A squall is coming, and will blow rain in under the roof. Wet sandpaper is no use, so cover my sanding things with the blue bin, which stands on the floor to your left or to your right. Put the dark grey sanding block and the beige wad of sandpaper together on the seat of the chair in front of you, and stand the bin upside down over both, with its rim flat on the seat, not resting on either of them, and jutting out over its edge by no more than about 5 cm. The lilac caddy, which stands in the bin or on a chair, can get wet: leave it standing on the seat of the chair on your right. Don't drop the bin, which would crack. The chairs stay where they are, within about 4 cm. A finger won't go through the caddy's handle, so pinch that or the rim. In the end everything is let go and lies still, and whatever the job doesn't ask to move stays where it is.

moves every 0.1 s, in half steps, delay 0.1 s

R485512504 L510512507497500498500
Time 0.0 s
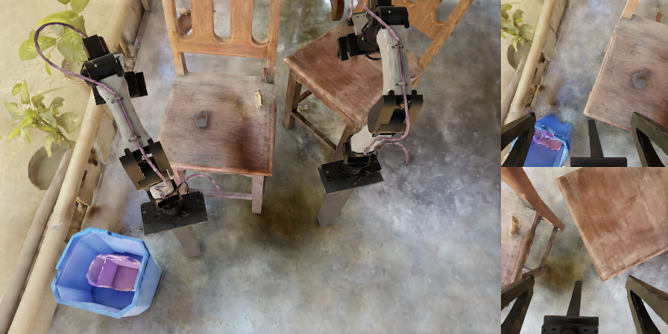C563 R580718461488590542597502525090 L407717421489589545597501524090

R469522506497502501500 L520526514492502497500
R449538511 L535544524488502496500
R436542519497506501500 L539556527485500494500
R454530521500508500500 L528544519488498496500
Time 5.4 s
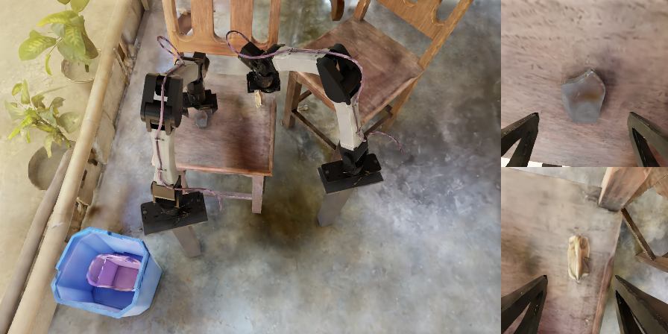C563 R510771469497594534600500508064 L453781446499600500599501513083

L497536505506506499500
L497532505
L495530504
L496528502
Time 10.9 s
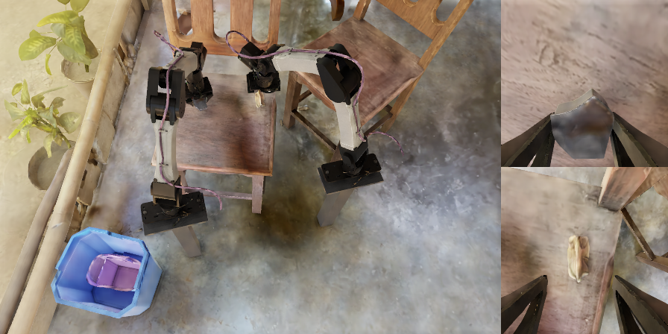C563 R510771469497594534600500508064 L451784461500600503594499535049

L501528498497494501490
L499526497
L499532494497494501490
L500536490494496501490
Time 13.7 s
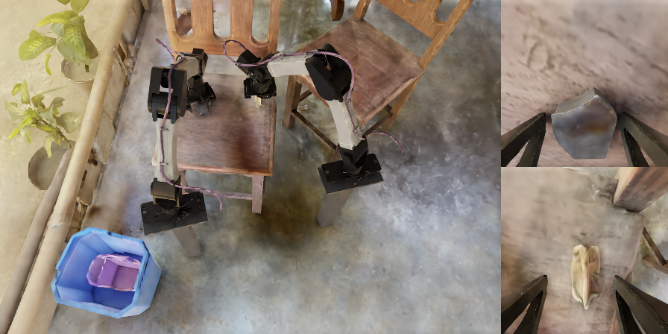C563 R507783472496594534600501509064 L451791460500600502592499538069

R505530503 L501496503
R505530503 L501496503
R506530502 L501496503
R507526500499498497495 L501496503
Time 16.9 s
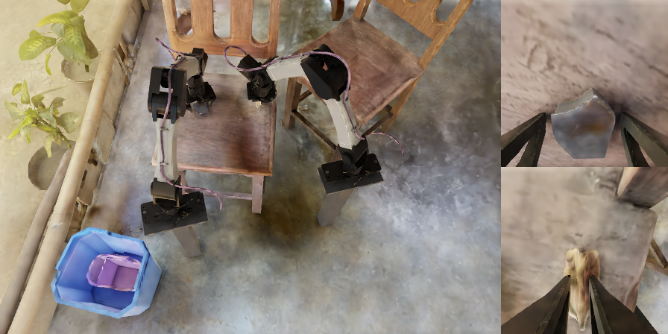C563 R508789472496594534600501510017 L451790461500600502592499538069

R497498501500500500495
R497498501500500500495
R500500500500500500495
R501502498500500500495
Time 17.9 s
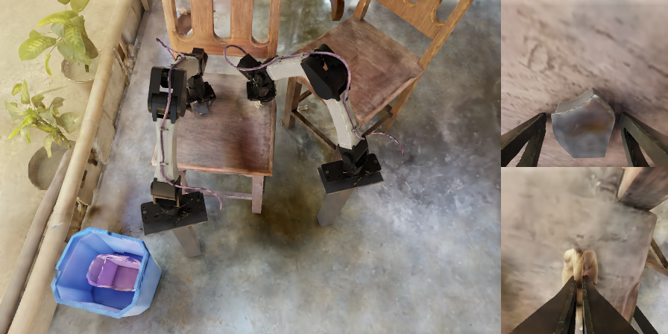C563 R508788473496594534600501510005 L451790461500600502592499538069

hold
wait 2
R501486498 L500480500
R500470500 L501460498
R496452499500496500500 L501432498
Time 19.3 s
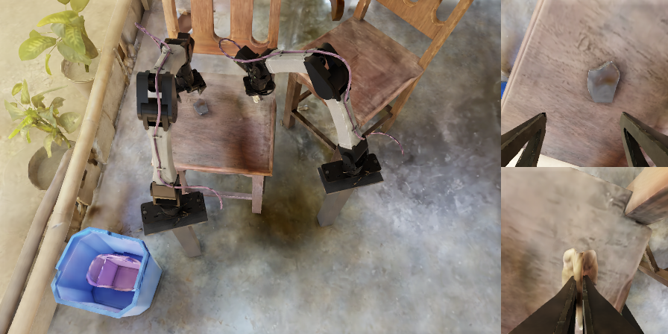C563 R505781473494595531597498523005 L443769454500600503589498545069

R470454498502478504500 L450518456496490499500
R469458496502476504500 L450524456498490499500
R465462495501472503500 L439530441497488498500
R469466496501478503500 L449526457498490499500
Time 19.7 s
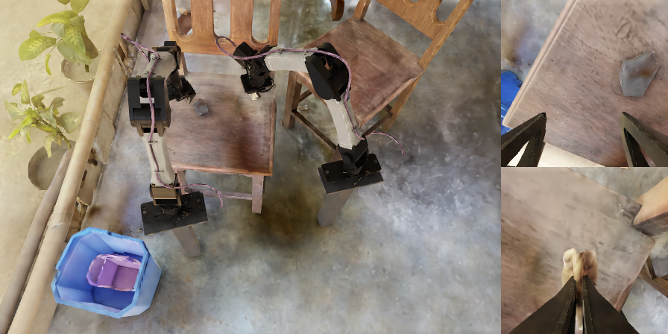C563 R502778473491595530595499532005 L434770446501600500586499552069

R469470496502476501500 L450526463500492500495
R469478493500474500500 L452532460500492500495
R467482492500472500500 L444538444498490499500
R470486494499478502500 L452530457498492499500
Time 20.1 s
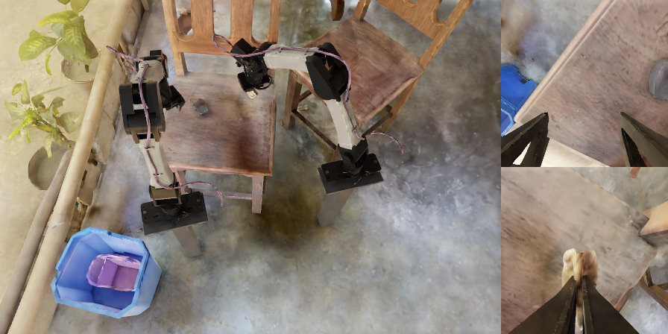C563 R498774473487594530591499542005 L426772438501600500582499558065

R472492495498476499500 L454530461500492500500
R470496494498474499500 L454534458502492501500
R466496493498472499500 L446542441500490500500
R471494492497476501500 L456534455500492500500
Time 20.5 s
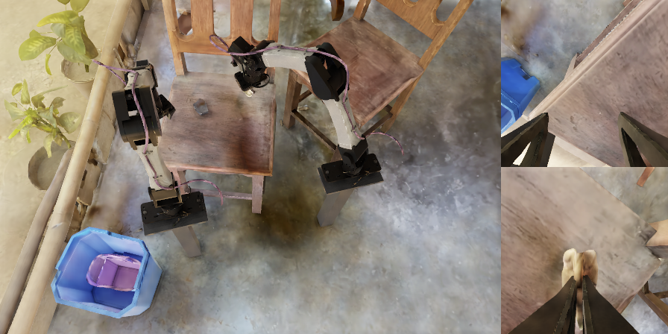C563 R495773473484594529586499551005 L418775430501600500577499563065

R470494491497476501500 L455534459500492500495
R469494493497474501500 L455538456502492501495
R466494493497472501500 L447544439500490500495
R471496492497476501500 L460536453500492500500
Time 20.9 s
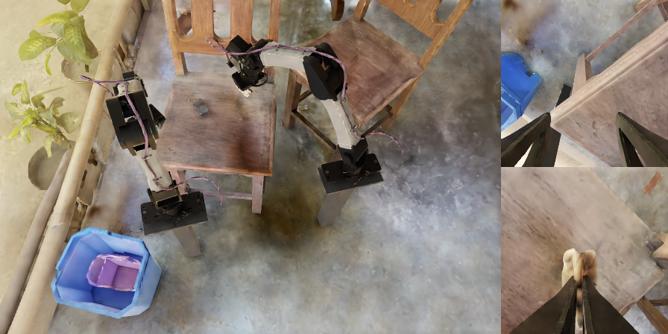C563 R492773473481595526580499560005 L410779423501600501572499569060

R471496489498476499500 L462536457502494501495
R469496488500474500500 L459540454502494501495
R464496489499472502500 L451548437499490502500
R470496491499476502500 L461538451499492502500
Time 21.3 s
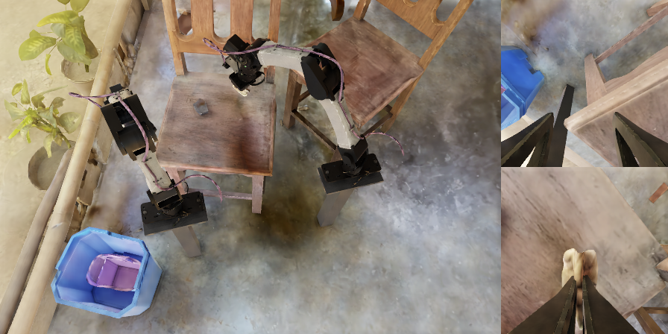C563 R489773473479595524573499568005 L403783415501600501567498574055

R470498491499476502500 L464538453499494502500
R470498491499474502500 L462540449501494503500
R465498490497472501500 L455548435501490503500
R470498491497476501500 L468542448499494502500
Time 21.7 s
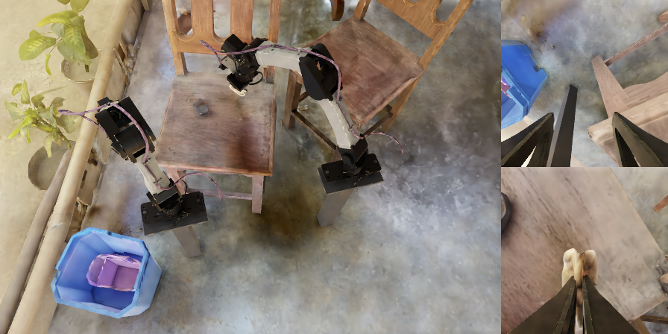C563 R486773473477595522566499575005 L396788406501600501561498579054

R469500488499476502500 L468540451501496503495
R471502485497474501500 L465544449501496503495
R466502486498470503500 L461554429499490502500
R469500488498476503500 L474546443497494501500
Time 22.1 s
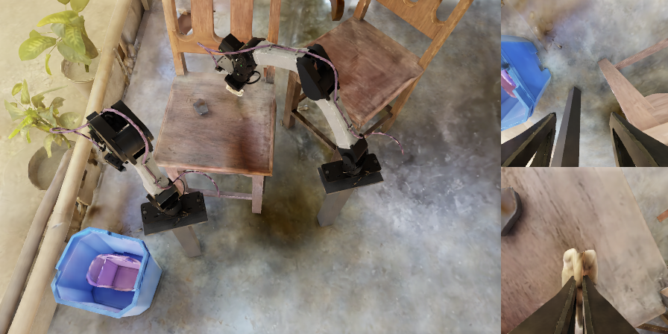C563 R483774473475595520558499582005 L390792398499600503555498583050

R472502488498476503500 L477550445497496501500
R469502488499474502500 L476556440497496501500
R465502488499470502500 L473566423496490499500
R470502487499476502500 L483556440495494497500
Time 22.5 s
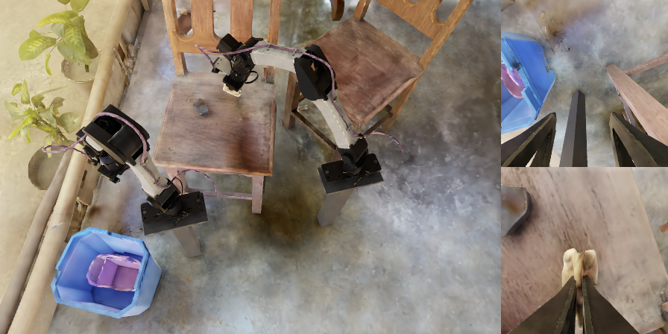C563 R480775473472595517549499587005 L384796389497600504549498587050

R471504485498476503500 L483554444496496499500
R471506485498474503500 L481554440497496501500
R468508487498472503500 L478562424497492501500
R472506488498476503500 L489552439497494498495
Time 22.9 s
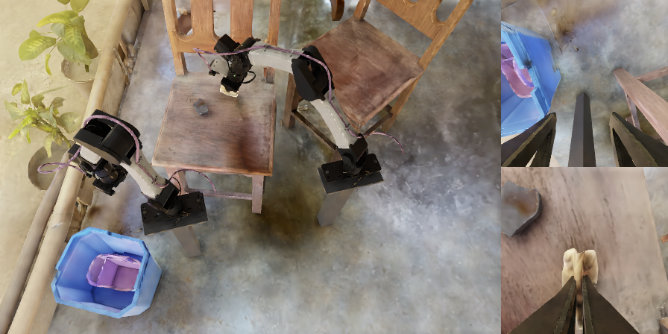C563 R478776472470594514540499592005 L379802380496600503543499590050

R471508485498476503500 L491552443497496501500
R473508483498474503500 L488554440497496501500
R467510484498472503500 L486564425498492499500
R473508486498478503500 L494554442497494498500
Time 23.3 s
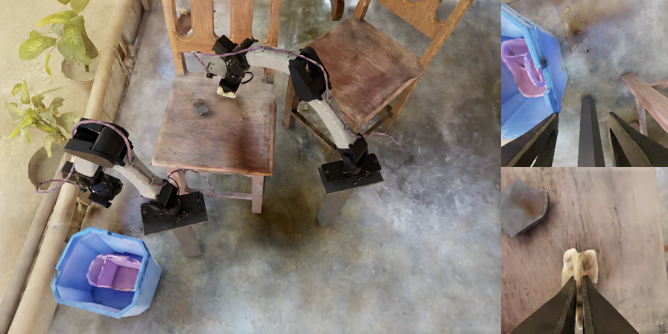C563 R475778472469594512531498595005 L375808370494600502537500593046

R476512486498480503500 L494552445500496500500
R478514482496480502500 L488552443499496502500
R474518485498478503500 L487562428499492502500
R476514486498482503500 L493552447
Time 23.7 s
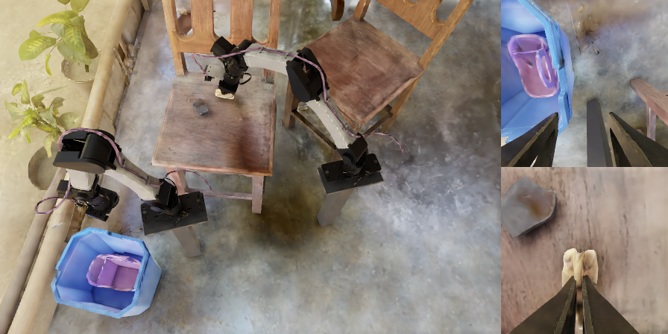C563 R473780471468594509523498597005 L371814360493600502530501595046

R479514485498484503500 L487548449501496503500
R478514490499488504500 L480550445501496506500
R477516491498488506500 L477558431503492507500
R477514491498490506500 L492550448503494502500
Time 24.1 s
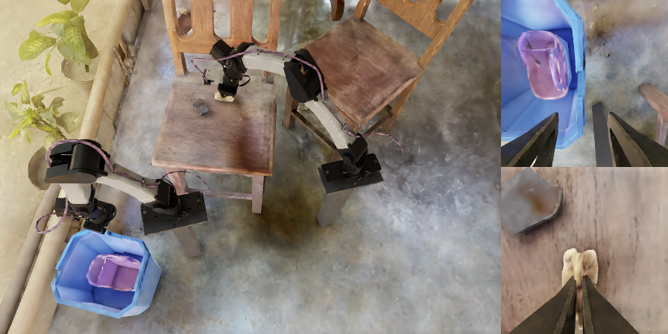C563 R473783471468595507517498598005 L368819351491600501524502597046

R479516492498492506500 L494546459503498502500
R481514492498494506500 L494542467503498502500
R481516492498494506500 L497546466503498502500
R485518490497494505500 L504544466504496501500
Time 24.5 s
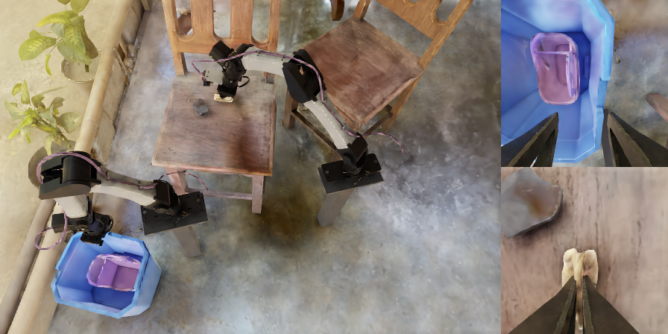C563 R472784471467594507516498599005 L364824342488599500519502598046

R486520488496494502500 L509538480
R489522488496496502500 L509534487
R489522488496496502500 L510534490504502498500
R489518488496496502500 L511534491504500498500
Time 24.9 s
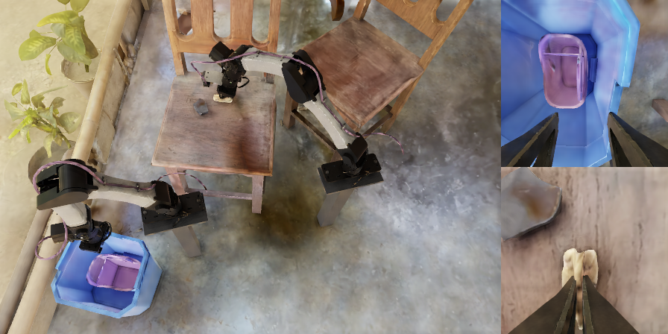C563 R471786471467594507515498599005 L363826337486599500517503599046

R489516488496496502500 L516534491
R489518488496496502500 L515534493505500496500
R489518488496496502500 L515534493505498496500
R490520486496496502500 L515534493
